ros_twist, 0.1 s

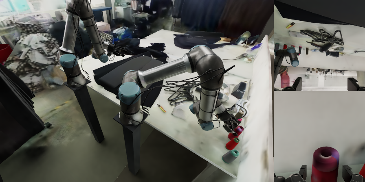R 404 -890 82, -11 -83 -55, -99 13 1, 66. L 427 105 352, 32 -89 -31, 94 35 -4, 82. Camera -368 -633 847, 60 46 -66, 61 -79 -1

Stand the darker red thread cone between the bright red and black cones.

right_twist: {linear: {x: 0.020, y: 0.137, z: 0.092}, angular: {x: 0.00, y: 0.00, z: 0.00}}
right_gripper: {position: 0.066}
left_twist: {linear: {x: 0.000, y: 0.000, z: 0.000}, angular: {x: 0.00, y: 0.00, z: 0.00}}
left_gripper: {position: 0.082}
